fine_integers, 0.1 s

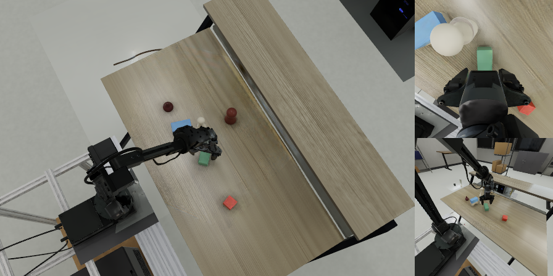R 281 4 70, 1 -1 -100, 72 -69 1, 49. Camera 150 -235 1105, 15 25 -96, 87 -49 1
28073,424,7001,28785,12353,30,4926

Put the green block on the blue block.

27999,226,5305,28889,12551,-187,5034
